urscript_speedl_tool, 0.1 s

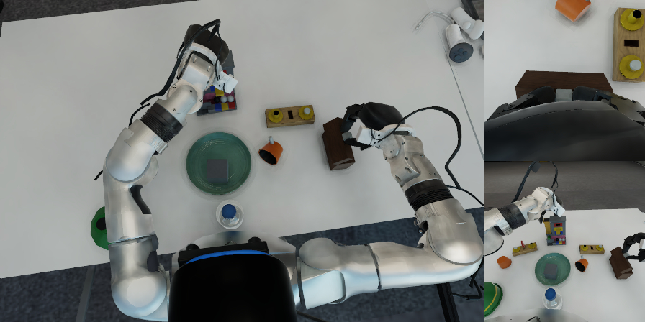R 253 605 245, -45 89 -8, -17 0 99, 18, tips -22 69 121, -22 101 121, -53 48 55. L -91 524 359, -24 97 -3, 49 15 86, 84, tips 33 33 121, 35 134 118, 58 47 55. Camera 725, 0 96 29, 100 0 0

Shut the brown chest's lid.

speedl(in_tool([-0.025, -0.002, -0.002, -0.28, 0.48, 0.34]), a=5) # right
rq_move(255) # right
set_thumb([0.000, 0.000, 0.000]) # right
set_index([0.000, 0.000, 0.000]) # right
set_middle([0.000, 0.000, 0.000]) # right
speedl(in_tool([0.000, 0.000, 0.000, 0.00, 0.00, 0.00]), a=5) # left
rq_move(16) # left
set_thumb([0.000, 0.000, 0.000]) # left
set_index([0.000, 0.000, 0.000]) # left
set_middle([0.000, 0.000, 0.000]) # left
